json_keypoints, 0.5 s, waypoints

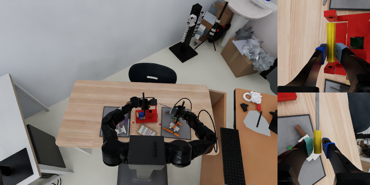R 360 -214 115, 63 41 -66, 78 -31 55, 12. L 380 -27 132, 26 -48 -84, -96 -7 -26, 14. Camera -111 17 1246, 47 2 -88, 2 -100 -2
{"right": {"points": [284.2, -264.2, 194.0, 347.0, -209.5, 106.1, 372.2, -219.4, 123.9]}, "left": {"points": [348.6, 30.5, 232.9, 363.4, -28.6, 128.2, 395.7, -26.3, 136.8]}}

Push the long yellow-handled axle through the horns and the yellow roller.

{"right": {"points": [319.2, -295.7, 206.5, 380.5, -230.9, 125.6, 394.9, -230.2, 139.5]}, "left": {"points": [348.8, 30.5, 233.1, 370.1, -28.1, 130.1, 389.4, -26.7, 135.3]}}
